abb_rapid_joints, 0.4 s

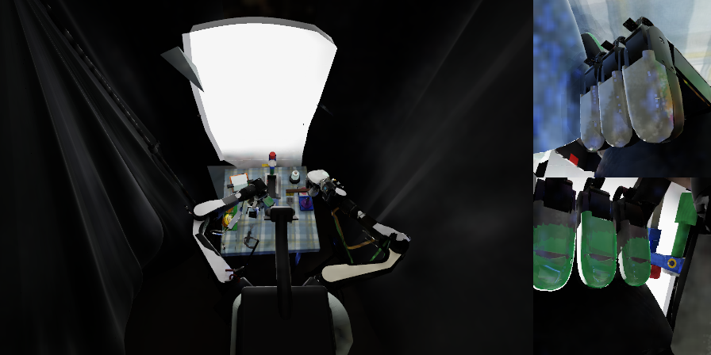R joints -13 -45 54 -62 -17 15, 469 -177 152, -1 71 -70, -100 -4 -3, 14, tips 50 97 67, 58 65 76, 27 85 -5, 45 78 -12, 57 80 -32. L joints 11 -89 80 22 76 -35, 408 17 53, -5 -80 -60, 47 52 -72, 70, tips 33 -122 76, 39 -28 84, 18 -76 6, 34 -76 -8, 49 -75 -21. Camera -171 38 1256, 55 -1 -84, -1 -100 0
T_ROB_R: MoveAbsJ [-12.5,-45.3,53.9,-62.0,-16.6,14.5], vmax, fine, tool0;
T_ROB_R: g_MoveTo 13.5;
T_ROB_R: Set_thumb [49.8,97.1,66.8];
T_ROB_R: Set_index [58.3,65.5,76.1];
T_ROB_R: Set_middle [27.1,84.9,-4.5];
T_ROB_R: Set_ring [45.0,78.1,-12.1];
T_ROB_R: Set_little [56.5,80.5,-31.7];
T_ROB_L: MoveAbsJ [11.2,-89.4,79.8,21.8,76.0,-34.9], vmax, fine, tool0;
T_ROB_L: g_MoveTo 69.7;
T_ROB_L: Set_thumb [33.2,-121.7,75.8];
T_ROB_L: Set_index [38.6,-27.7,84.2];
T_ROB_L: Set_middle [18.4,-76.0,5.5];
T_ROB_L: Set_ring [33.6,-75.5,-7.9];
T_ROB_L: Set_little [48.5,-75.3,-21.1];

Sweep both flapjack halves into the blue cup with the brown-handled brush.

T_ROB_R: MoveAbsJ [-19.8,-31.2,49.5,-48.4,6.6,-1.3], vmax, fine, tool0;
T_ROB_R: g_MoveTo 0.0;
T_ROB_L: MoveAbsJ [12.3,-81.4,61.1,36.1,74.7,-49.6], vmax, fine, tool0;
T_ROB_L: g_MoveTo 26.4;
T_ROB_L: Set_thumb [33.2,-121.8,75.7];
